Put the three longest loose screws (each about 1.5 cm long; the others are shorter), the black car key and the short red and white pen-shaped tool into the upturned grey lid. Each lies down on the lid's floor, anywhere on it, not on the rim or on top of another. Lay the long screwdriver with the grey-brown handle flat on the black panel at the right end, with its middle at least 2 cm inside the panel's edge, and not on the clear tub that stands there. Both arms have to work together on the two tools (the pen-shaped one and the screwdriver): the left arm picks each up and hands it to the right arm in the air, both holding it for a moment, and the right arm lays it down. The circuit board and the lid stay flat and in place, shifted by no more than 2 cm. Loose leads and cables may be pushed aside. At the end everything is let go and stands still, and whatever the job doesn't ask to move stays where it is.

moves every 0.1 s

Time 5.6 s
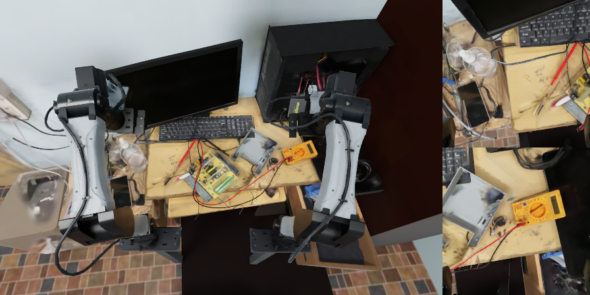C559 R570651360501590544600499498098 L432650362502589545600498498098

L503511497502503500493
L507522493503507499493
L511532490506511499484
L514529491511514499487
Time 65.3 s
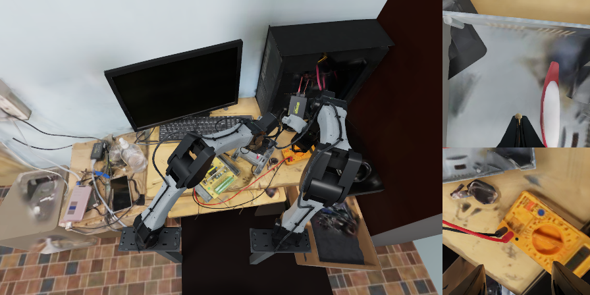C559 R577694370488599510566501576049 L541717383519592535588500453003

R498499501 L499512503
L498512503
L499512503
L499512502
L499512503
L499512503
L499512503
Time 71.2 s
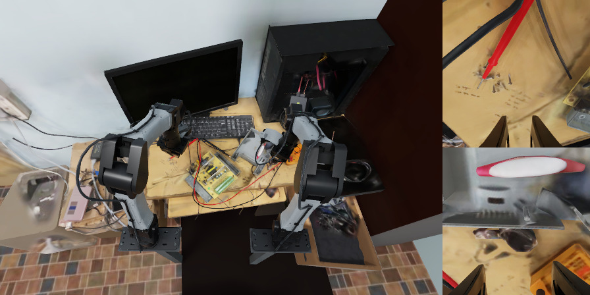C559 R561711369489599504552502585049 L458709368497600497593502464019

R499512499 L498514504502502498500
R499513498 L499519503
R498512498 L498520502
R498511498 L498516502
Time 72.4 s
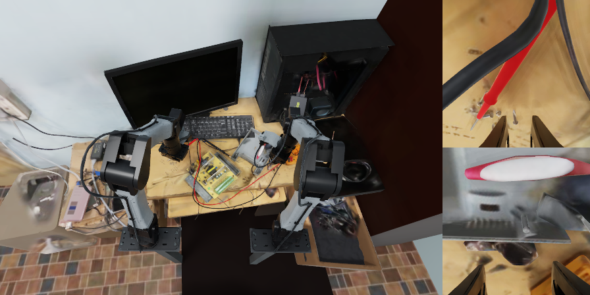C559 R561716369489599505552501585049 L458721370498600503592503462019

R498507496
R498506496
R498506496 L499499498
R498506496 L499499497
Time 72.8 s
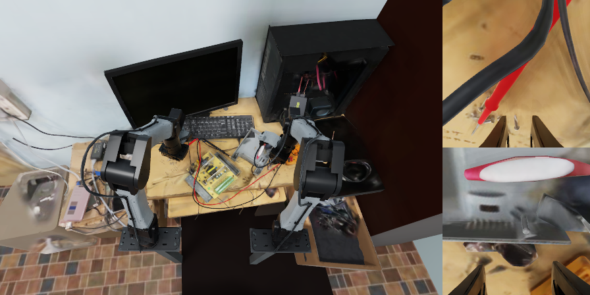C559 R561716369489599505552501586049 L458722371499600504593503462019

R498506495 L500499497
R499505496 L500499497
R501503498 L500499497
R501501499 L501499497
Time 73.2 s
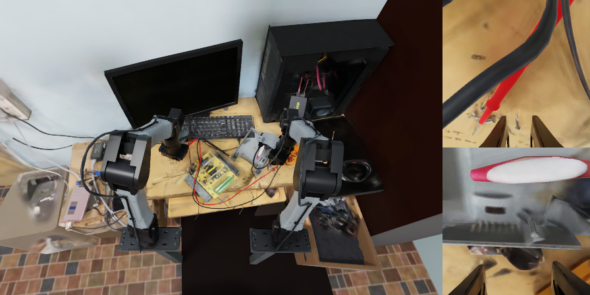C559 R561717369490599504551502586049 L458722371499600504593503462019

R501501499 L500499497
R501501499 L501499497
L500499497
L500499497
L501499497
L501499497
L501499497
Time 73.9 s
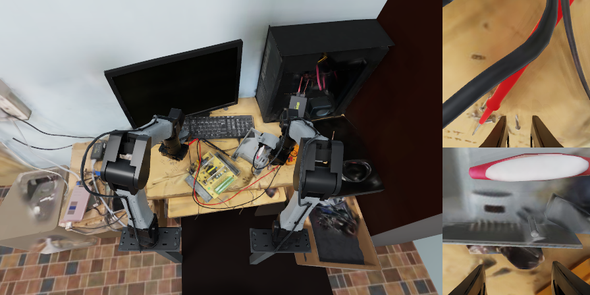C559 R561718368490599504551501586049 L458722371499600504593503462019

L501499497
L501499497
L501499497
L501499498
hold
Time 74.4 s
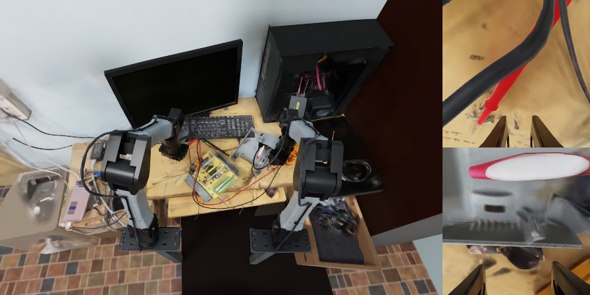C559 R561718368491599504551501586049 L458722371499600504593502462019

hold
hold
hold
hold
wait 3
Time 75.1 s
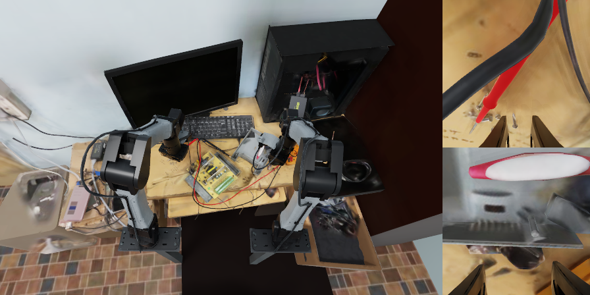C559 R561718368491599504551501586049 L458722370500600503593501463019

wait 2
L499500500
L499502499499500500500
L499504498
L499506498498500500500
L499509497497500501500
L499511496496500501500
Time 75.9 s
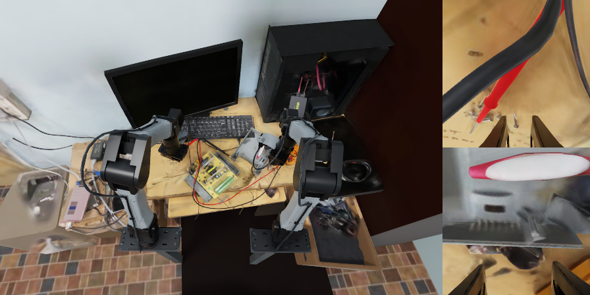C559 R561718368491599504551501586049 L457722370500600502593501463019

L500512495496501501500
L500511496496501501500
L500510496496500501500
L499511496496500501500
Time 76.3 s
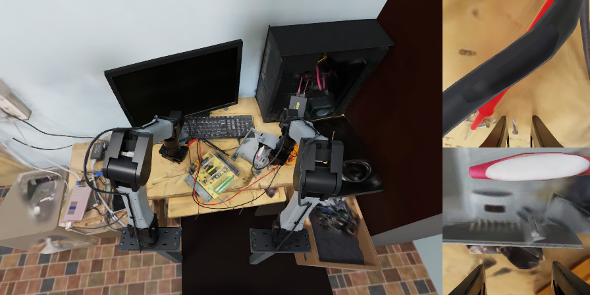C559 R561718368491599504551501586049 L457725369499600499593501463019

L499510496496500501500
L500500500500500500500
hold
L500499500
hold
L500500500
L500501500
L500501500500500500494
L500501500500500500494
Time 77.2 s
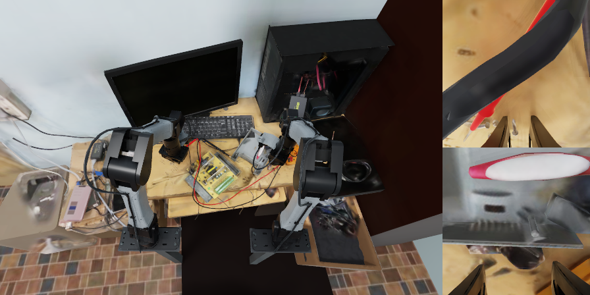C559 R561718368491599504551501586049 L457725369499600499593500463015

L500501500500500500491
L500501500500500500492
L500501500500500500494
hold
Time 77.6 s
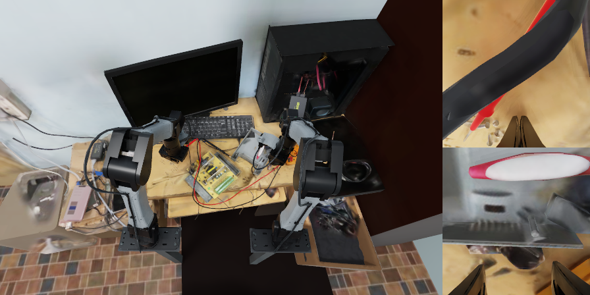C559 R561718368491599504551501586049 L457725369499600499593500463003

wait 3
R499505502 L500494500
R499510503 L500486500
R499514503 L501479499
R499515503 L502473500
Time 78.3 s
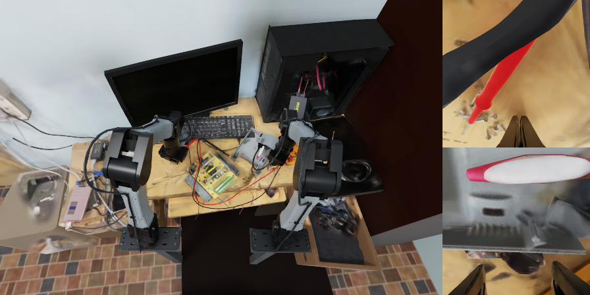C559 R561719369491599505551501586049 L457724368499600497593500463003

R499515502 L503470503
R499512503 L503472504
R500511503 L503476502
R500511503 L503479501
